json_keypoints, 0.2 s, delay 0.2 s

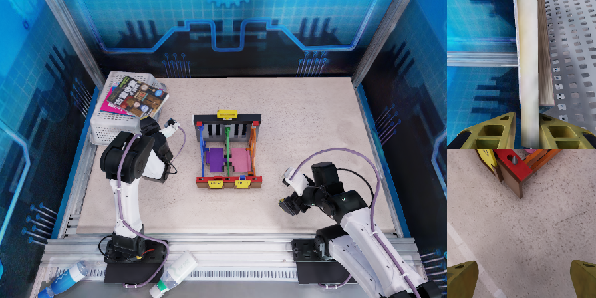R 167 -197 102, 39 47 -80, 77 -64 0, 69. L 452 311 124, 87 48 1, 1 -1 -100, 14. Camera -151 12 970, 49 1 -87, 0 -100 -1
{"right": {"points": [121.0, -253.2, 197.2, 133.0, -168.5, 101.9, 201.5, -225.7, 101.5]}, "left": {"points": [347.2, 253.3, 122.9, 452.4, 311.4, 106.7, 452.1, 311.6, 140.5]}}

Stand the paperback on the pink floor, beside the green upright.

{"right": {"points": [121.6, -249.7, 210.9, 134.6, -158.5, 121.8, 206.5, -212.8, 122.3]}, "left": {"points": [347.0, 253.2, 123.6, 451.9, 311.3, 113.0, 452.0, 311.4, 133.0]}}
